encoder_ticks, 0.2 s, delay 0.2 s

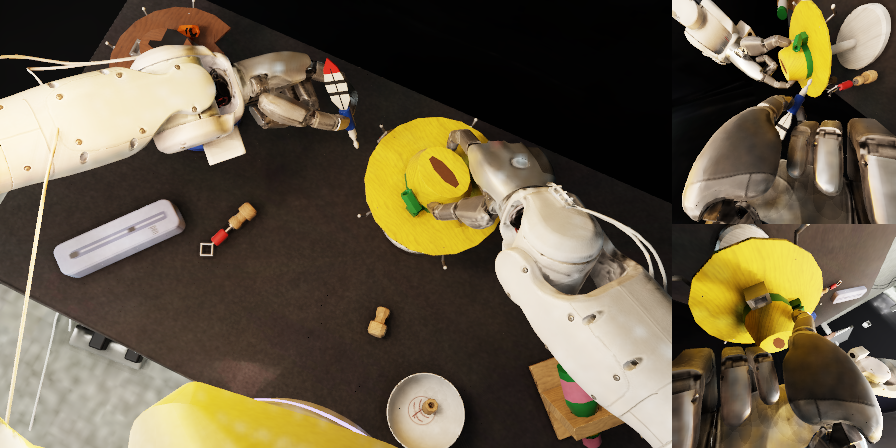R joints 101 -32 -22 89 -70 6 -22, 519 2 198, -4 35 -94, -100 -9 1, 74, tips -53 -52 198, -54 -142 201, -22 -78 100, -2 -81 93, 16 -87 81. L joints 110 -56 -38 91 -15 2 -2, 521 156 250, -1 -91 -41, 81 23 -54, 10, tips -39 85 186, -39 109 193, -20 79 100, 0 81 94, 18 85 83. Camera 246 37 955, 20 10 -98, 45 -90 0
3192,1688,1799,3059,1256,2115,1794,74,-53,-52,198,-54,-142,201,-22,-78,100,-2,-81,93,16,-87,81,3295,1406,1614,3085,1872,2068,2026,10,-39,85,186,-39,109,193,-20,79,100,0,81,94,18,85,83

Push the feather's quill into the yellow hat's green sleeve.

3192,1688,1799,3059,1256,2115,1794,31,-53,-52,198,-54,-142,201,-22,-78,99,-2,-81,93,16,-87,81,3173,1425,1669,3148,2027,1951,2144,0,-39,85,187,-39,109,193,-20,79,100,0,81,94,18,85,83
